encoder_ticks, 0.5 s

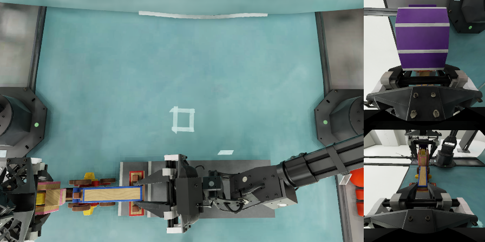R joints 25 24 21 39 -34 -27, -172 86 124, -5 96 -28, 100 5 -1, 31. L joints -45 -17 38 0 68 132, -180 285 136, -1 -2 -100, 100 4 -1, 63. Camera -131 8 668, 21 -1 -98, 0 -100 1
2333,2321,2289,2492,1659,1739,31,1532,1849,2479,2053,2822,3553,63

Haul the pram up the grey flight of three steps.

2319,2271,2202,2865,1832,1352,0,1533,1854,2479,2058,2829,3551,21
